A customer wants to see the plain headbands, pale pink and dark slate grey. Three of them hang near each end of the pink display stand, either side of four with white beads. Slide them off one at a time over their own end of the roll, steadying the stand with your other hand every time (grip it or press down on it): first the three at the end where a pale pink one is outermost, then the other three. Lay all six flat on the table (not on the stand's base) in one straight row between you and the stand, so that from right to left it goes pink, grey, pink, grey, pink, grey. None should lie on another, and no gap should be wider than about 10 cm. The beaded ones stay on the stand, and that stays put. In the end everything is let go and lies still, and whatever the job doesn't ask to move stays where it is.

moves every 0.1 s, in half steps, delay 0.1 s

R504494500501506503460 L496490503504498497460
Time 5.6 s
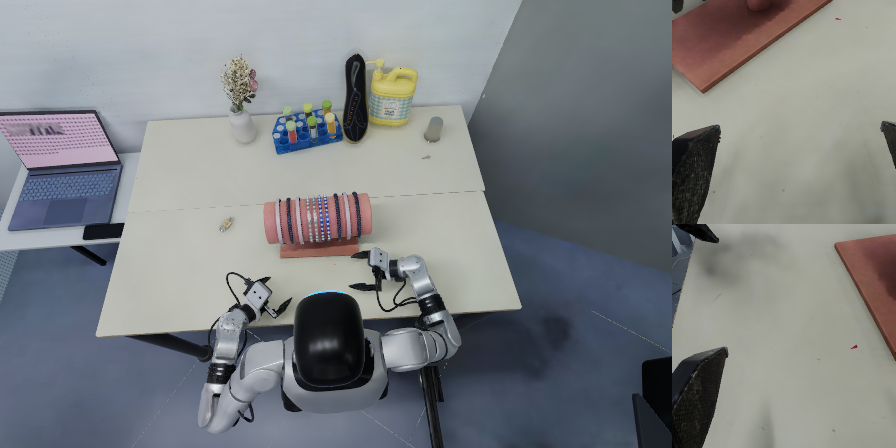C563 R508745339407535507510507599083e563728289 L460749329558546567573507432082e433725251

R508486502502512505460 L494480503507494492460
R522464505504528514460 L484450509517488482460
R532446508507540520470 L479424513524484472470
R546426512515554527482 L469392519535478465482
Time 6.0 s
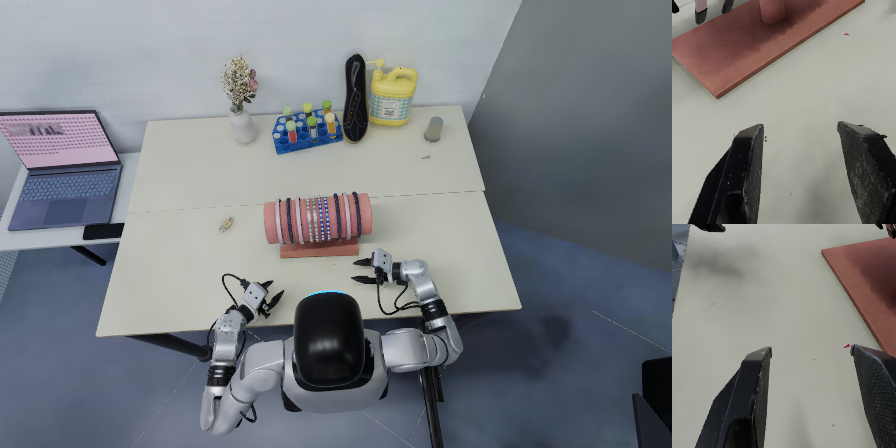C563 R512742339407529521524507597026e563728283 L457743330557536574578505438026e435726250

R553410516520564529493 L463376521543474460493
R559402517527570531500 L464380519544476462500
R560400515528572527500 L466394516541480468500
R554412514529564523500 L477422513530486478500
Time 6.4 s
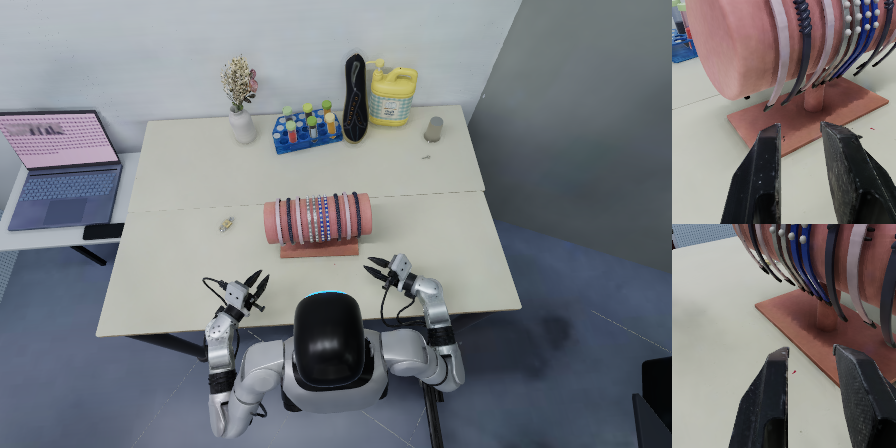C563 R522728341421509560561504579020e561730269 L451724334549504587587500451020e439729248

R547422510527554517500 L484444507519492486500
R534446505520538509500 L494470503511496492500
R521464500513524505500 L500484500506500497500
R508484498506512501500 L503494499
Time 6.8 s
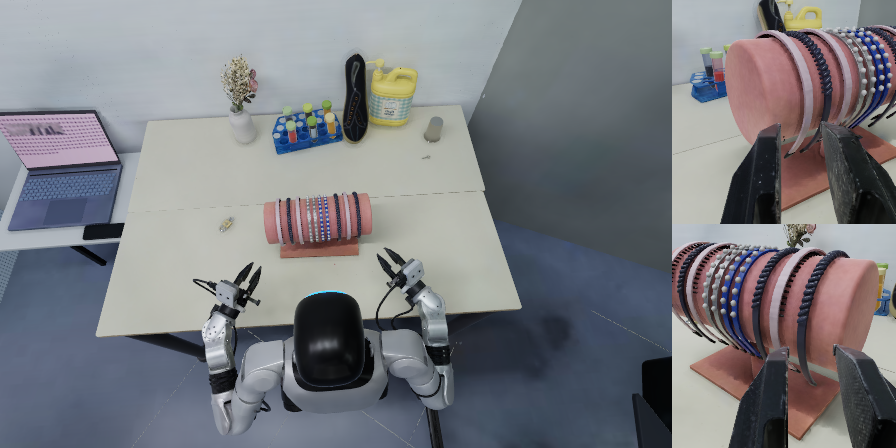C563 R528717343440494579580501561020e556731261 L448718335545494589589498455020e440730249

R501494498 L503494499
L502496501
L502496501
R499504497
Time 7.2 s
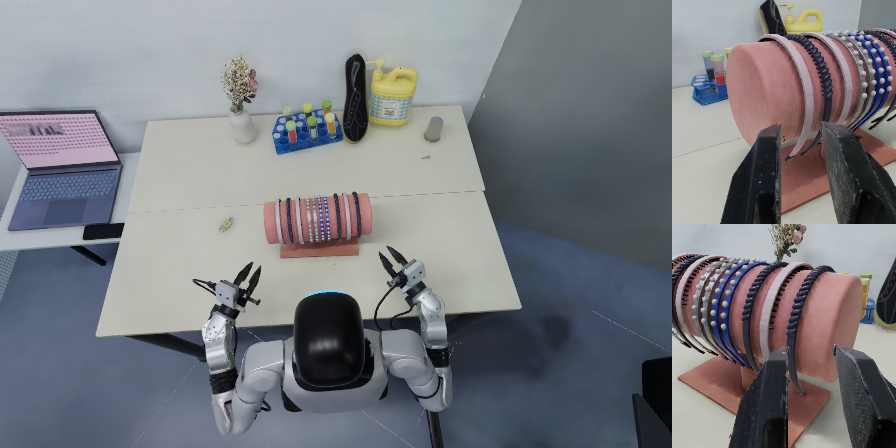C563 R529716343442492581581500559020e555732260 L448717335545493589589499455020e440730249

R499504497
R499504497
hold
hold
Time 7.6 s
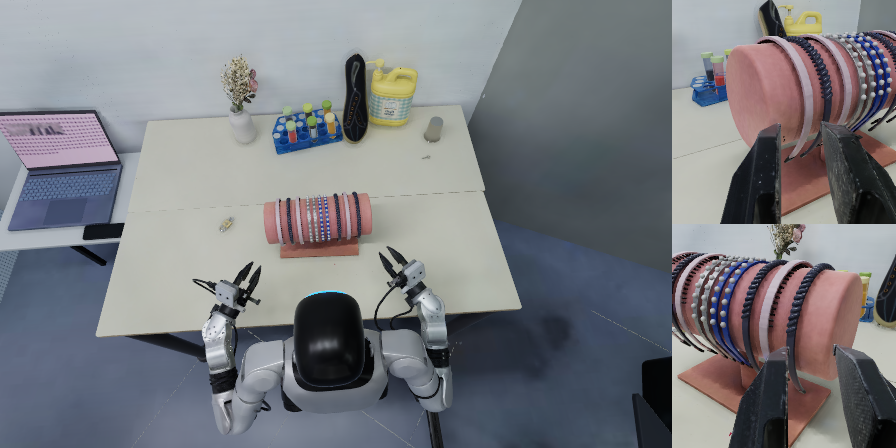C563 R529717343442493581581500558020e555731260 L448717335545493589589499455020e440730250

hold
hold
R495496513498500499480 L510498510497492501500
R493494526496500498481 L520498522495484502500
R483478559493500496493 L549496548490462497500
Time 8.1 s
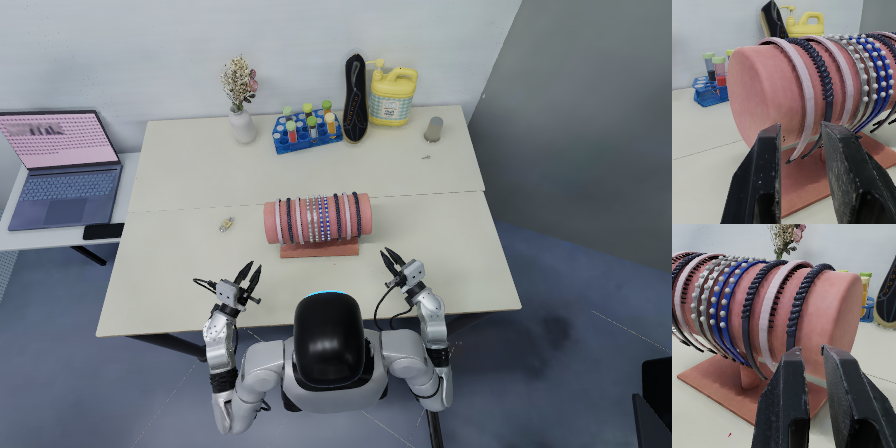C563 R528716345442494581581499559000e557732266 L450716337542493590591498458020e441732252

R477466583491500495500 L567498569487444491500
R471454610482504490500 L575510567486434497500
R471456623471508486500 L566528555481430510500
R468480620455514478500 L547530535482448513500
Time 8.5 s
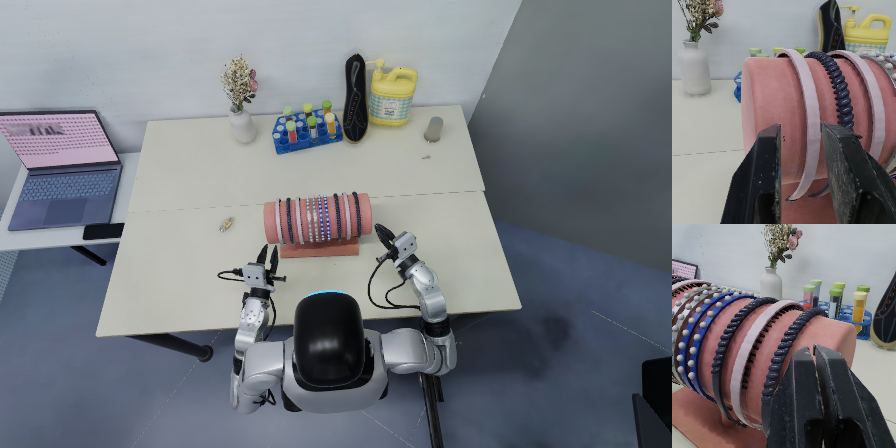C563 R522704363442499581581496558000e560728288 L460717350505500600600495495020e445738264

R471516612440520472500 L535524524486466508500e546522571
R476540576449518476500 L510520510490482506500e534512530
R483546548465512485500 L504514505494492506500
R493534521483506493500e494488515 L500506500
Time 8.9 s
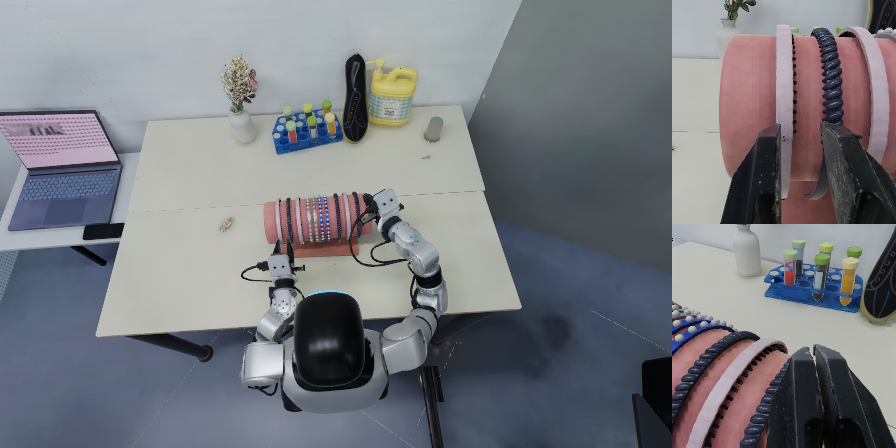C563 R517707377450528582586500551000e557718311 L464719352491506599600498509020e448740274

R498504512e502488508
R501490507
R500486504
R502484505
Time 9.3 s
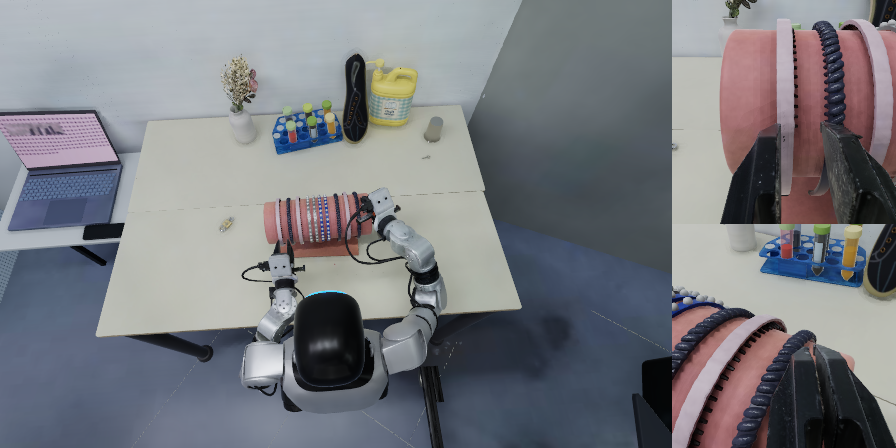C563 R516710378452531582586500551000e556718312 L464720352491506599600499509020e448740274

R502484505
R503486504
R503492504
R502496501
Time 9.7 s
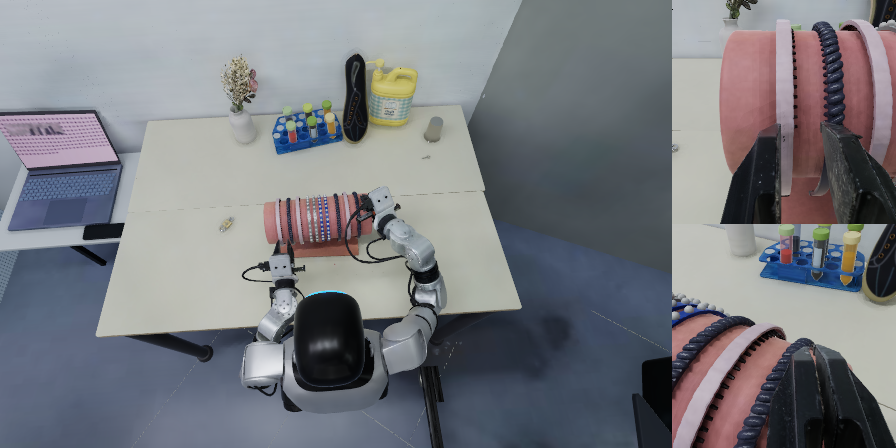C563 R516708379452530582586500551000e556717312 L464720352491506599600500509020e448740274

hold
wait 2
R503502495 L499498502491500500500
R505504487 L495498502482500499500
R504512489 L493500505471502498500
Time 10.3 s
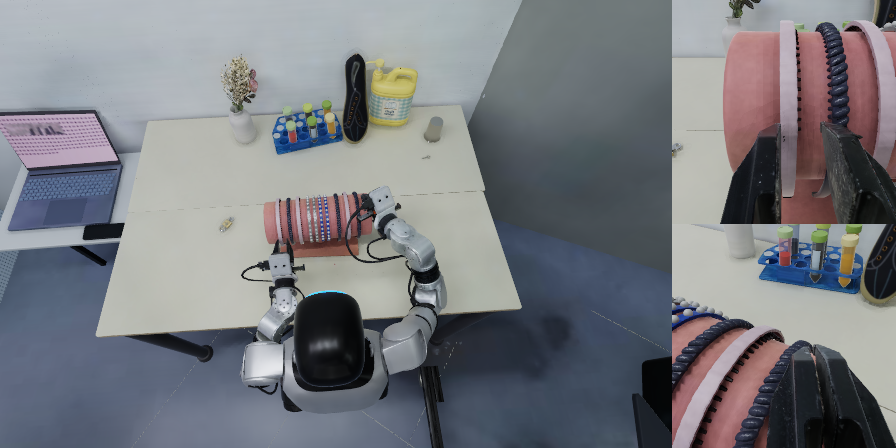C563 R517707378452529583586500550000e556718312 L463719353489509599599499511020e450739279

R502518492 L491504509462502498500
R502522496 L494504511471504498500
R499522497 L496516511478506502500e498486540
R499522497 L492520507487502507500e465490506
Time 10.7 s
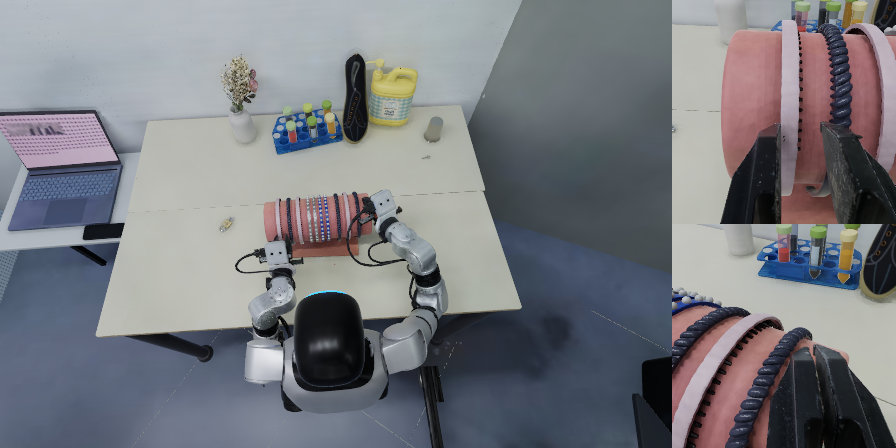C563 R518710377452530583587500550000e557719310 L461719355489525596599499511020e454738291

R499520497 L503506506
R498522495 L511500501499504497480
R498524495 L508500502499504497480
R498524495 L506500501500504500492e478494499
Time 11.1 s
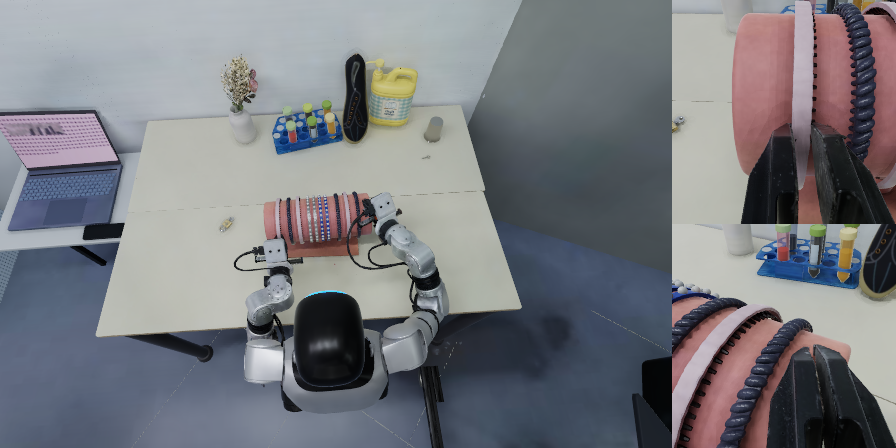C563 R518711377452527584587500550000e558721308 L461720356490527596599499511008e450737291

R498524495494498499500 L504500500500502500493e478494499
R498524495492498498500 L504502500500502500493
R498524495492498498500 L504502500
R498524495492500498500
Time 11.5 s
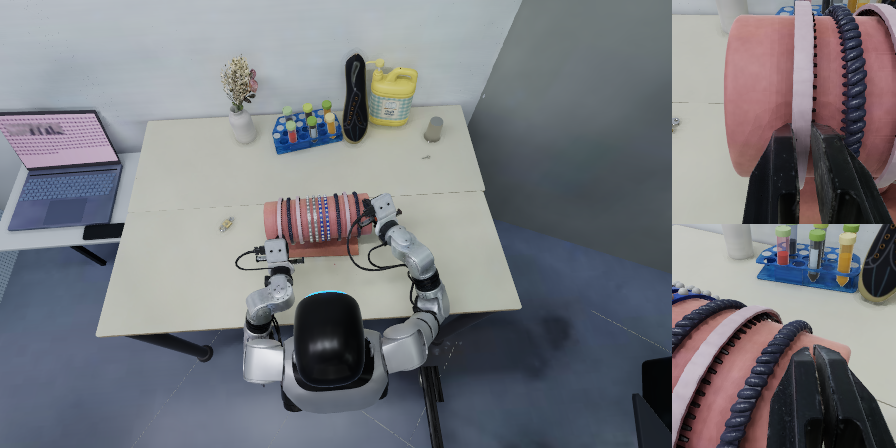C563 R518711377452526584587499550000e558721308 L462720356491527596600499509008e448736291

R498524495492500498500
R498522495492498498500
R500522496492498498500
R499520497495498497500
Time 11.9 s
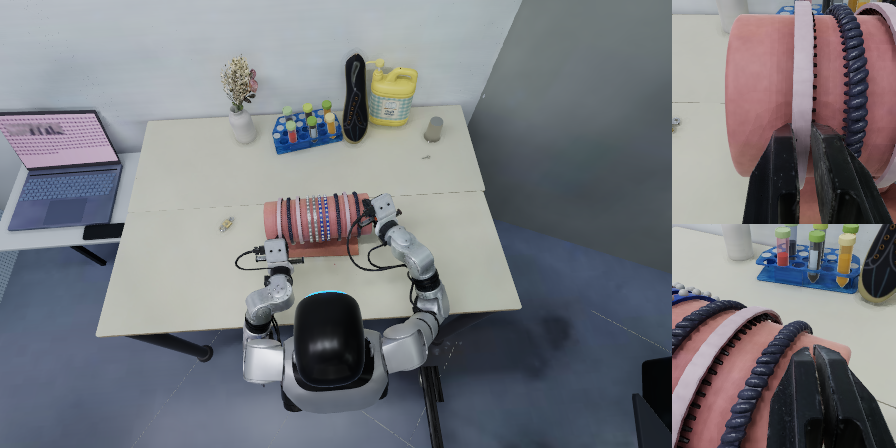C563 R518711377452526584587500550000e558721308 L462720356491527596600499510008e448736291

R499518497495500497500
R499518497495500497500
R502516496494500499500
R502516496494500499500
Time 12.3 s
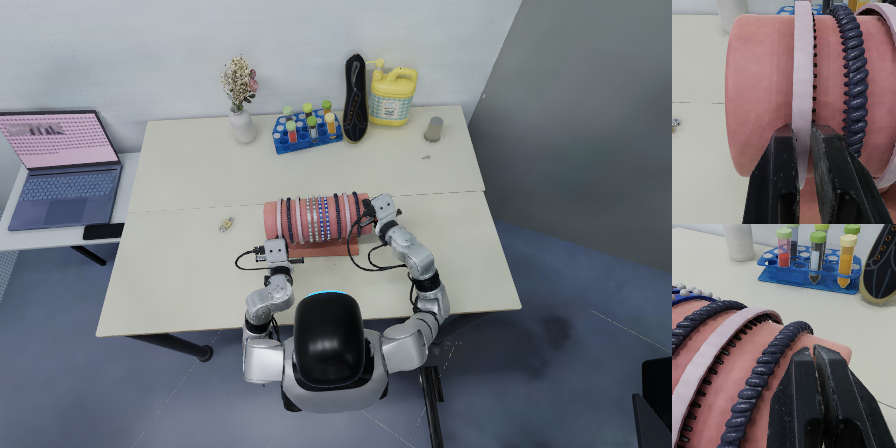C563 R517711377452525584587500550000e558721307 L462720356491527596600499510008e448736291

R502518496493500496500
R499518497493500496500
R499518497493500496500
R502518496495500497500
R502518496494500499500
R501516498494500499500
R501518498493500496500
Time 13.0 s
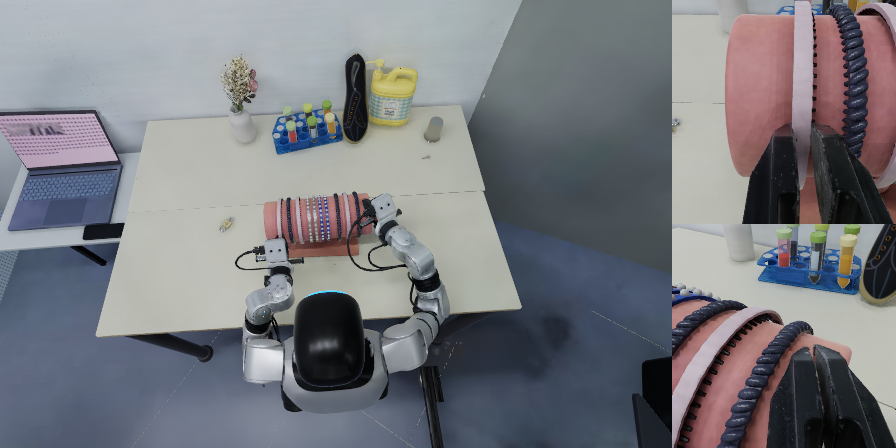C563 R517711377452525584587500550000e558721307 L462720356491527596600499510008e447736291

R499518497493500496500
R500520496495500497500 L488500498
R502522496495500497500 L477500496
R501526498494500499500 L448498494
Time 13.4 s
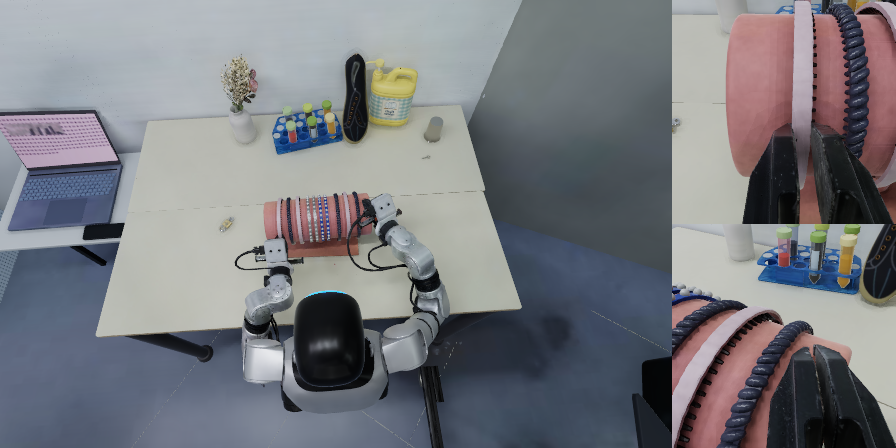C563 R517711377452525584587500550000e558721307 L461720356492527596600500509008e445736289

R501530498493500496500 L427498492
R502530496493502496500 L408498484499498502493e423474437
R502528496490500497500 L401498480501500503493e427470421
R502528496490500497500 L409514445500508525493
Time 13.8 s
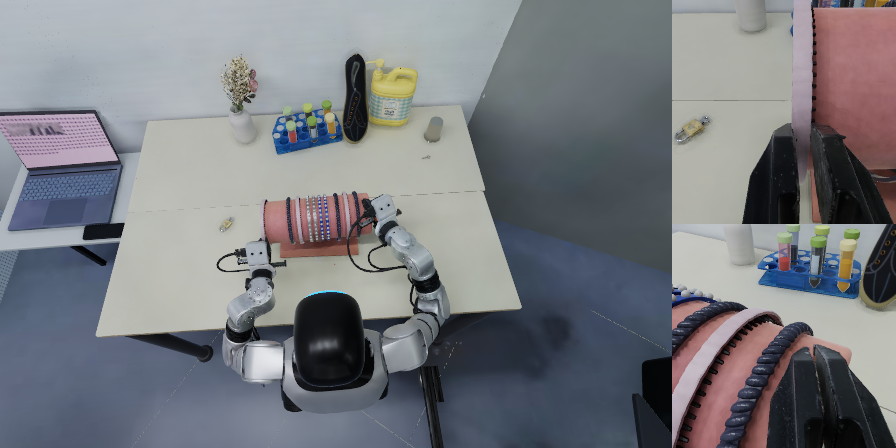C563 R517711377451523584587499550000e558722307 L447722353491530595600503508008e436732276

R503528495490500497500 L417520415504516546493
R503528495490500497500 L440522394507526570493
R501528494490500497500 L463506397515538581493
R502528496489500496500 L509500418517552585493e530404371
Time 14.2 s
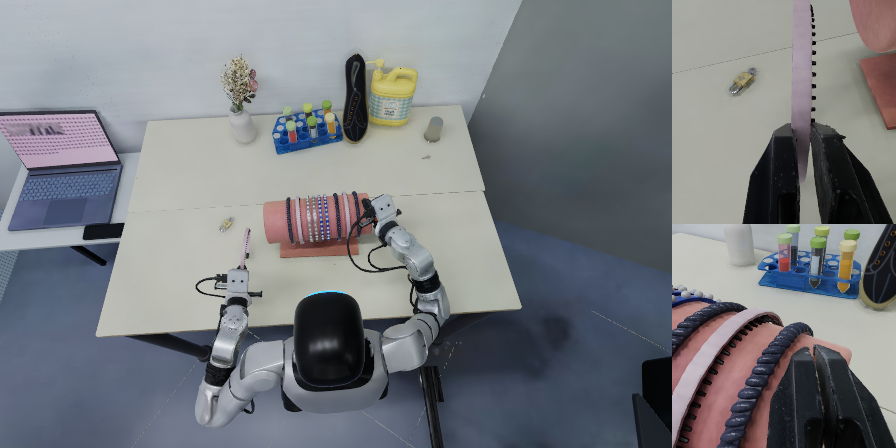C563 R517711377451523584587499550000e558722307 L434732334493533594595531496007e432721249

R502528496489502496500 L542506432515562584493e524418419
R503528495489502494500 L583514452511570575493
R503528495490500497500 L608518466511574568493
R501528494490500497500 L630520480511578559493
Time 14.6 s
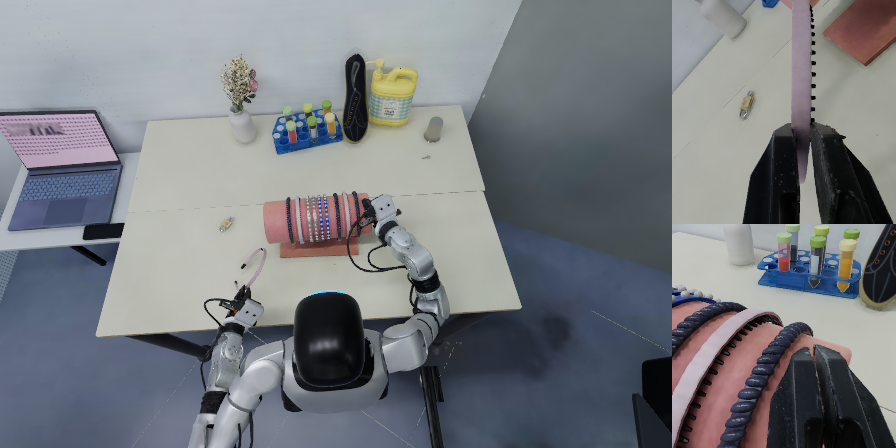C563 R517711377452523584587499550000e558722307 L444734325516527595564570469007e434710237

R502530496490500497500 L637526484510576553493
R503530495491500495500 L644528488513578551493
R503528495489500494500 L647528490515576547493
R503528495489500494500 L647532490519578545493e487566573
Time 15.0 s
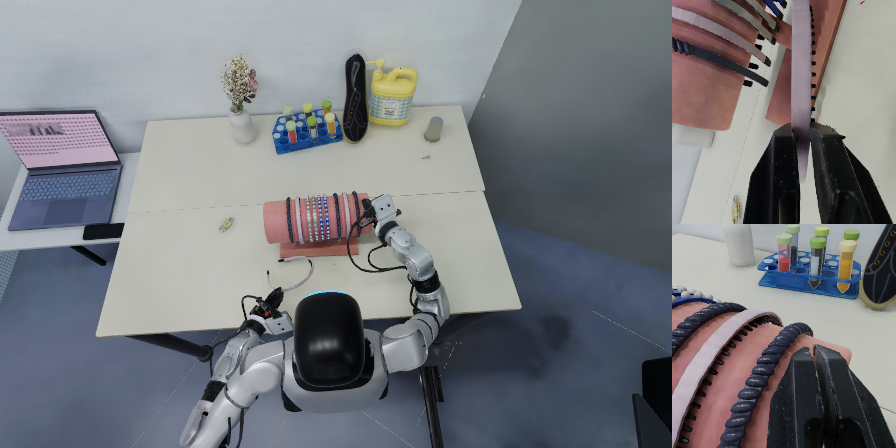C563 R517711377451523584587500550000e558722307 L469738325550530581520587456007e430715245

R503530495489502496500 L645534489521576541493
R503528495490502497500 L636542486521572537493
R502530496489500496500 L628548484518568533493
R503530495489500496500 L602550485515556527493
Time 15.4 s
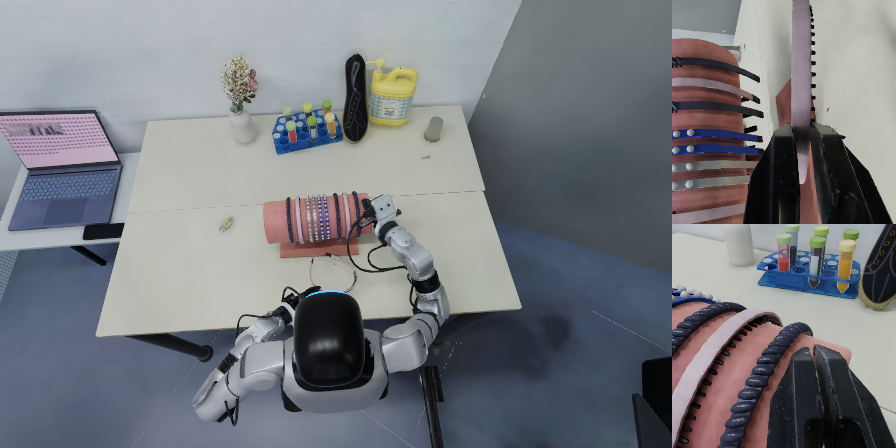C563 R517711377452523584587499550000e558722307 L493743325575532558482594471007e430726261

R503530495489500496500 L584550485512546520493
R503528495491500495500 L550544484507530513493
R503528495491500495500 L529532489503516506493
R503528495490500497500 L511518492500506504540
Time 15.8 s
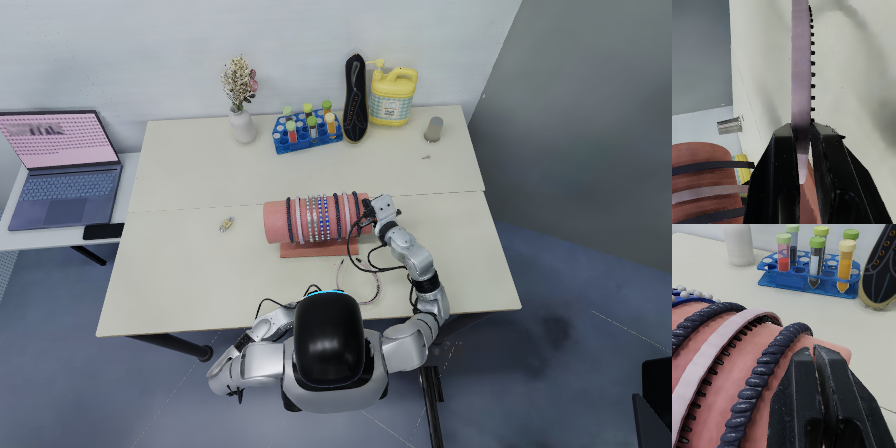C563 R517711377452523584587499550000e558722307 L504749324583536544469593482008e433732271

R503528495489500496500 L505512496495502509540
R503528495489500496500 L497500496488502521540
R503530495489500496500 L496494495483500532521
R503528495489500496500 L498488495487500523508
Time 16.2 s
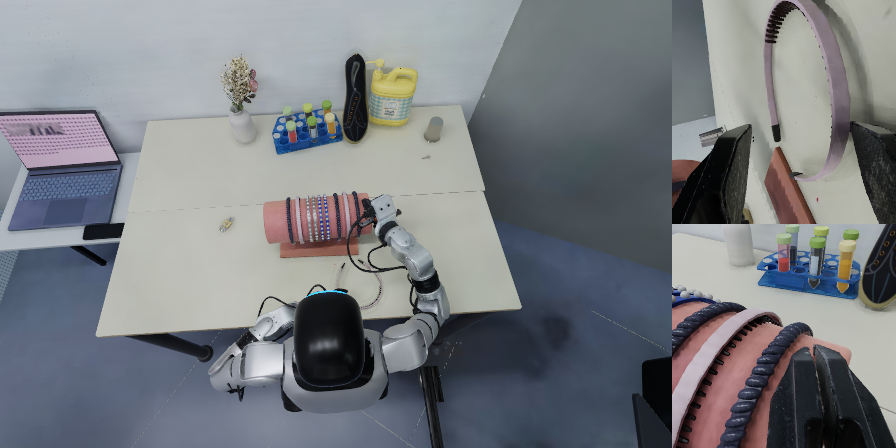C563 R517711377452523584587499550000e558722307 L504752323577550540456587477056e433732273

R503528495489500494500 L501492494493498508500
R503530495489500494500 L502494496
R503530495490500497500 L503492499
R503528495490500497500 L504492497
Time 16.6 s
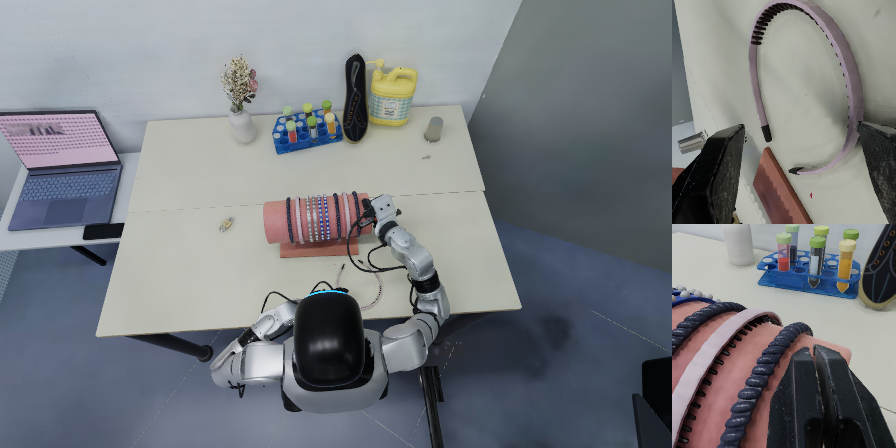C563 R517711377452523584587499550000e558722307 L503752323575554538452584475057e434732275

R503528495490500497500 L504492497
R503528495489500494500 L503492499
R503528495489500494500 L502496501
R503528495489500494500 L499498502
